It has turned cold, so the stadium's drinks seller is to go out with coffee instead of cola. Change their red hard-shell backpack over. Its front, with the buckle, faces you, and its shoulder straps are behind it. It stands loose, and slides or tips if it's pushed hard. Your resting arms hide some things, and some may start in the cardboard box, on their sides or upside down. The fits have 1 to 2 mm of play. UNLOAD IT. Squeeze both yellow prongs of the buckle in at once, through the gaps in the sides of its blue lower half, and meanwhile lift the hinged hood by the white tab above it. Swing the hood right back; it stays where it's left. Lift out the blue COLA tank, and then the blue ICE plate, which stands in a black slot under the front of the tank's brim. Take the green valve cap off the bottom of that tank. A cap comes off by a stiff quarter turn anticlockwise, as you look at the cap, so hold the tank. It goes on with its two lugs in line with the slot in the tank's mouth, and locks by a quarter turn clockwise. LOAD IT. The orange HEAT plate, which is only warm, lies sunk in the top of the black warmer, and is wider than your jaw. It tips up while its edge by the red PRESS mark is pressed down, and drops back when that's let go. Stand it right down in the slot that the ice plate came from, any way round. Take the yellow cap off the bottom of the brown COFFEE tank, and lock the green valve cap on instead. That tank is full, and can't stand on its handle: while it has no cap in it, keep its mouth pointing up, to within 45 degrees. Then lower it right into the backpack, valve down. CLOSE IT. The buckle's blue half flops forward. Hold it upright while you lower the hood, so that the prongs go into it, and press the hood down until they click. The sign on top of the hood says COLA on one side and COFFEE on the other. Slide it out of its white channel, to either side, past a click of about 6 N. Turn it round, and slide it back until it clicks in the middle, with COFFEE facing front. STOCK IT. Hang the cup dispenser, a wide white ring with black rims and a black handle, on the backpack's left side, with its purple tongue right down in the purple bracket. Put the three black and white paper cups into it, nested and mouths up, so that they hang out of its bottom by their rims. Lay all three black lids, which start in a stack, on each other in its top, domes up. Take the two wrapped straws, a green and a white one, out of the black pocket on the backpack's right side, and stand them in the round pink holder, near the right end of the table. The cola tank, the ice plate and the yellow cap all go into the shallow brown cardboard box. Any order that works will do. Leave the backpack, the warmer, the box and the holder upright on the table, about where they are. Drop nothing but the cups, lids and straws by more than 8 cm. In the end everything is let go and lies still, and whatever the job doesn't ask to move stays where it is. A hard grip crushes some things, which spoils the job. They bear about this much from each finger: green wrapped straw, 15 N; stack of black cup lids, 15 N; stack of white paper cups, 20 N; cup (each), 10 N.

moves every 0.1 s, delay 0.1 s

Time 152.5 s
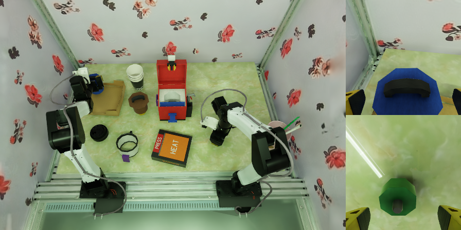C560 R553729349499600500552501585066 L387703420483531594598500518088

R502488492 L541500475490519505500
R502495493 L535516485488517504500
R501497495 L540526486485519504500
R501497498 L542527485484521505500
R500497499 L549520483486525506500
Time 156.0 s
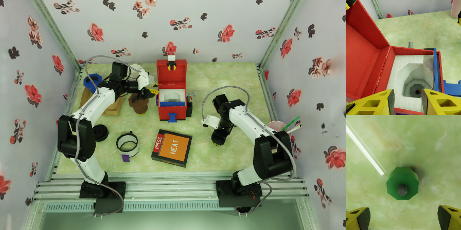C560 R554726347500600498552502585066 L481689391588542520514517402028

L514535483484508506500
L514535485485508506500
L513537484484507506500
L510537486484506507500
L508536487485505507500
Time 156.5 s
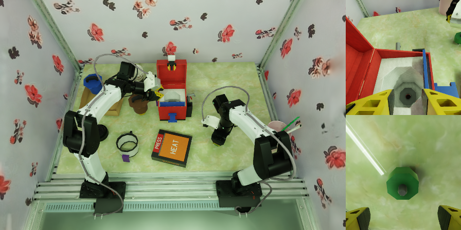C560 R554726347500600498552502585066 L486692389588546512506513401028

L507534487486504507500
L507535487486504507500
L507535488485504507500
L505534490486503507500
L502532490487502506500
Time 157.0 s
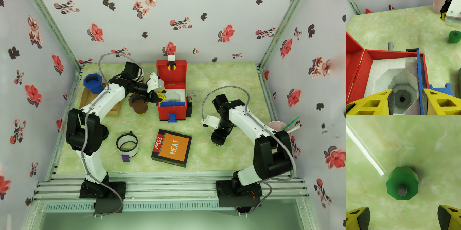C560 R554726347500600498552502585066 L489694388587548508503510401028

L500530490487502506500
L500529490488502505500
L500529491488502505500
L500529491488502505500
L500526491489501505500
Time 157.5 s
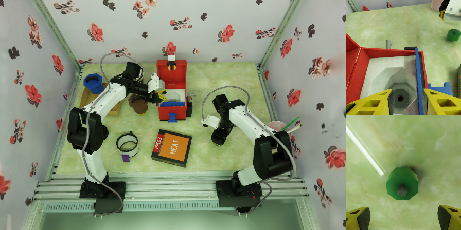C560 R554726347500600498552502585066 L489697387586550505502507400028

L500517491492501504500
L500506493495500502500
L499502496
hold
hold
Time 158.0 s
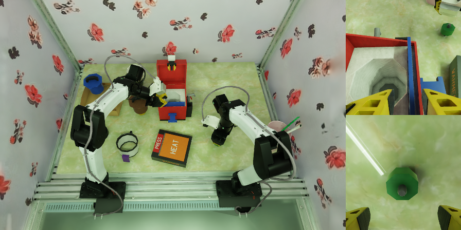C560 R554726347500600498552502585066 L489702385585553501501500400028

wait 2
L507504500
L512507499
L516509499
L514510501
L511512502
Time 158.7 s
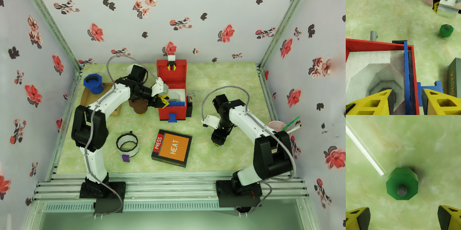C560 R554726347500600498552502585066 L493702384585553500500500400028

L509514503
L509515502499498499500
L510515501
L509515501
L509513502
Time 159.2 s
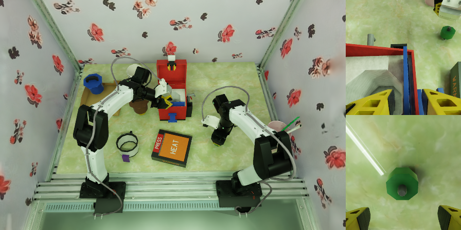C560 R554726347500600498552502585066 L496704384585553500500500400028

L508512502
L506511502
L503510501
L502510501
L501510501
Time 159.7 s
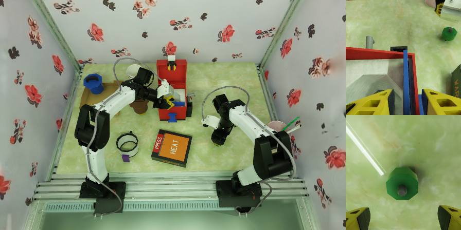C560 R554726347500600498552502585066 L497705384585553500501500400028

L501510501
L501508501
L502504501
hold
hold
